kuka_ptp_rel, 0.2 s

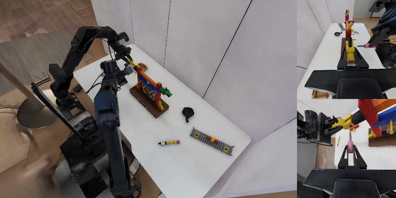R joints 58 127 -92 -3 -19 64, 344 124 221, 70 49 -51, 3 -74 -67, 15. L joints -1 136 -113 57 -77 80, 423 161 236, 2 -97 -25, -100 -2 -1, 21. Camera 30 -471 900, 37 43 -82, 76 -65 0

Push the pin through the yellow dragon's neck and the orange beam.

R: GRIP(0.0)
L: PTP_REL {A1 -0.22, A2 -0.29, A3 0.28, A4 -0.71, A5 0.44, A6 -0.38}
L: GRIP(0.0)
